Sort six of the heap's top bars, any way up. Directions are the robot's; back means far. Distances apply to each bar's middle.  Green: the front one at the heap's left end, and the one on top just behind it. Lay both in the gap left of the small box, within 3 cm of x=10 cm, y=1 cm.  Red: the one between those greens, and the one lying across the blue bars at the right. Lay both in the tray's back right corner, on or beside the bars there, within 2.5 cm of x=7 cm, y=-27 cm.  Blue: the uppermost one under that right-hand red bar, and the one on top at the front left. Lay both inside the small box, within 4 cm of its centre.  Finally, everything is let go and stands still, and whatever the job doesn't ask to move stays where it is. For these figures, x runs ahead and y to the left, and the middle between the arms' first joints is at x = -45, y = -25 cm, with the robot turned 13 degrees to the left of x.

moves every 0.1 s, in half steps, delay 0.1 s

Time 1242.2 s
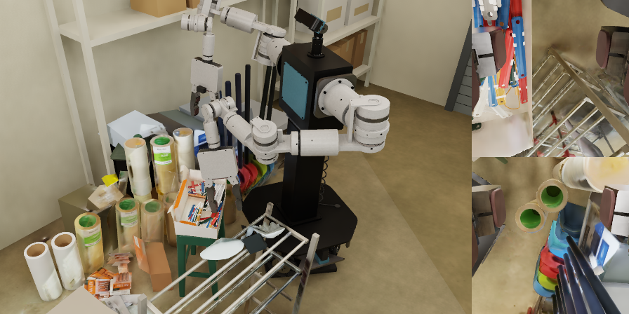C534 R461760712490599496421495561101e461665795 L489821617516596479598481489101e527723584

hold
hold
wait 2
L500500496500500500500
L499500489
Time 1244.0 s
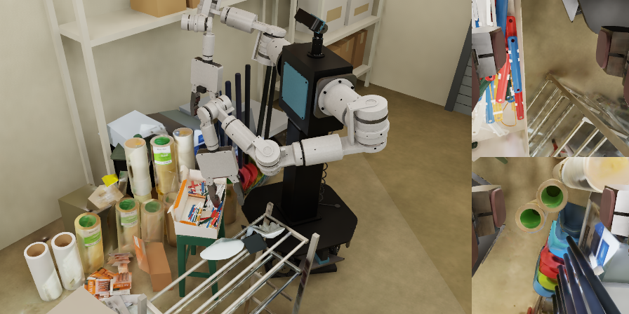C534 R461760712490599496421495561101e461665795 L491816621521598500597479485101e530730575

L502496504
L502498504504500500500
L502498504506500499500
hold
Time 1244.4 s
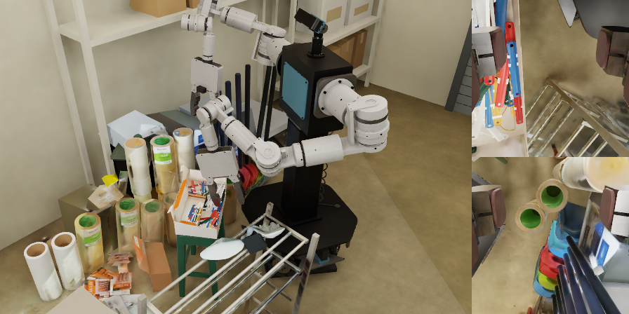C534 R461760712490599496421495561101e461665795 L492815621522598503597479484101e530731574

L503500501505498497500
L504500503510498498500
L504500503510498498500
L504500503510500498500
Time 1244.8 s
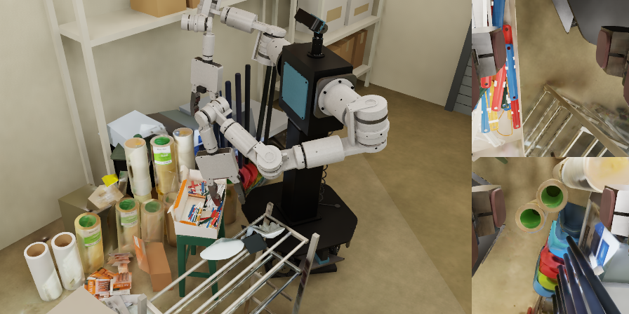C534 R461760712490599496421495561101e461665795 L493815622523597508596478484101e530732571

L502498504512500497500
L501498502510498498500
hold
hold
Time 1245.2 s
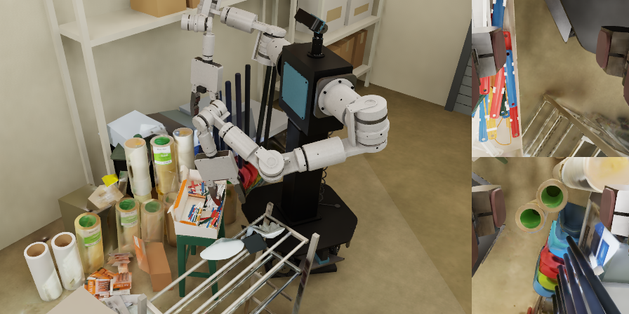C534 R461760712490599496421495561101e461665795 L493815622525596515596478483101e531733568

hold
hold
L502504499508498498500
L503508501514498498500
L502508499514498498500
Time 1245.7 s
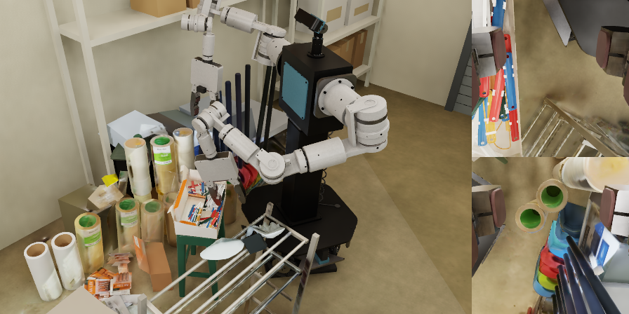C534 R461760712490599496421495561101e461665795 L493815622525595519596478483101e532734566

L502506499513498499500
L502504499510498498500
L502504499510498498500
L502504499510498498500e507506472
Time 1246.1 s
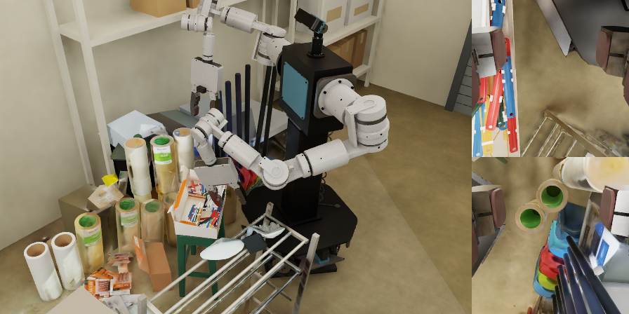C534 R461760712490599496421495561101e461665795 L494816623526593527596478482101e534737561

L502506499510498498500e509506472
L501506497511498499500
L502504499508498498500
L502504499508498498500
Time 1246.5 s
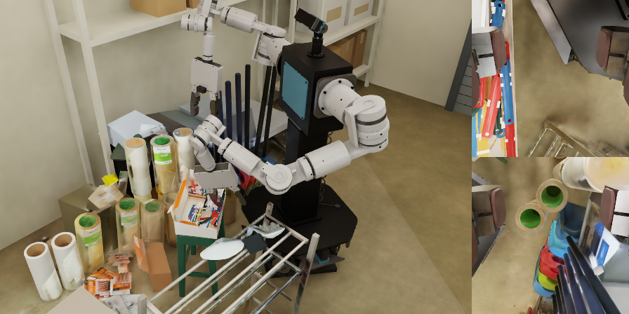C534 R461760712490599496421495561101e461665795 L494817622527590534596478481101e536738557

L500504500508498498500
L502506499508498498500
L502504499510498498500
L502504499510498498500
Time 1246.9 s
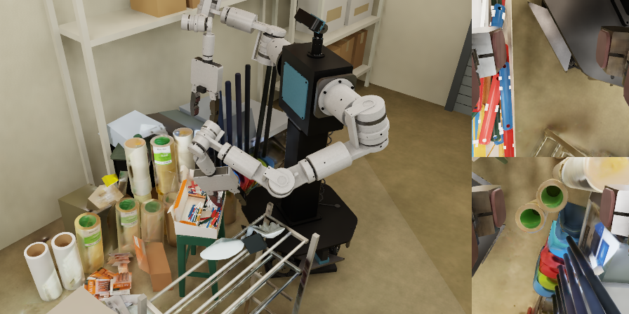C534 R461760712490599496421495561101e461665795 L494818623528587540596478481101e537740554

L502504499508498498500
hold
hold
hold
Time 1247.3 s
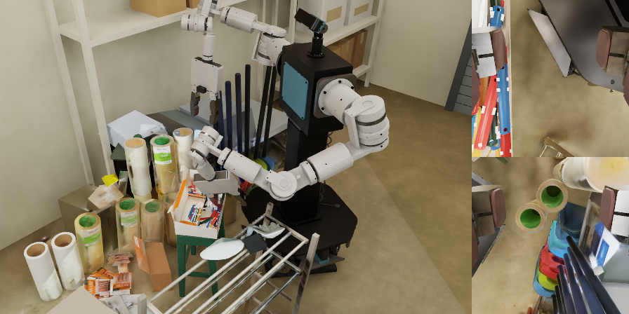C534 R461760712490599496421495561101e461665795 L494819623528585544596478481101e538741553

hold
L500502500
L500504500
L501506497
L502506499
hold
L500504500
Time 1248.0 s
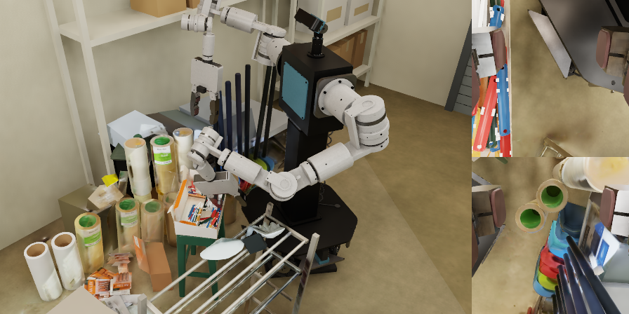C534 R461760712490599496421495561101e461665795 L494819623528585545596479481101e539742553

L500504500
L500504500
hold
L500504500
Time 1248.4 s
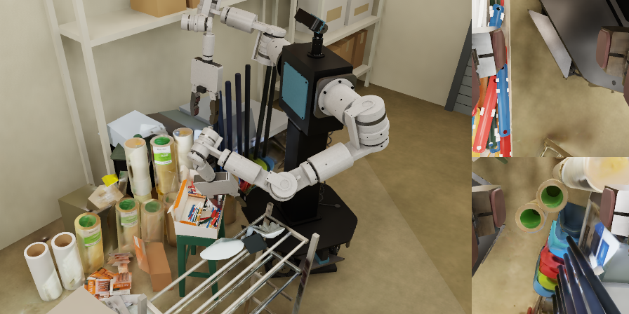C534 R461760712490599496421495561101e461665795 L494820623528585545596479481101e539742553

L500506500
L500504500
L501504502
L500504500
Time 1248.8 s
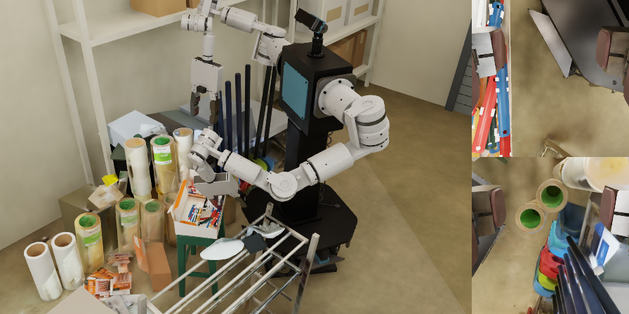C534 R461760712490599496421495561101e461665795 L494821623528585545596479481101e539742553

L500504500
L500504500
L500506500
L500504500
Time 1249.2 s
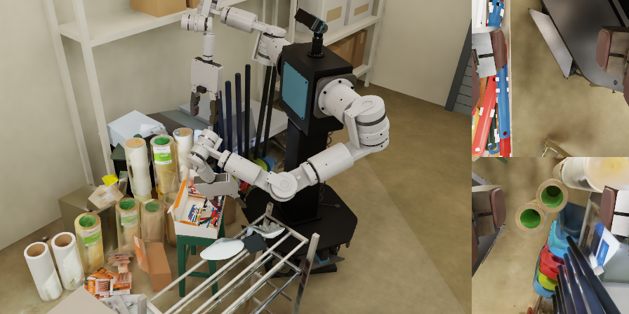C534 R461760712490599496421495561101e461665795 L494822623528585545596479481101e539742553

hold
L500500500
L500498500
L500496500
L500496500
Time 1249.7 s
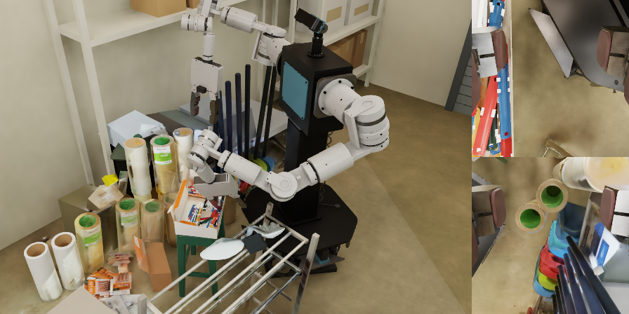C534 R461760712490599496421495561101e461665795 L494822623528585545596479481101e539742553

hold
L499500498
L500500496
L499500494
L498500492
L497500495
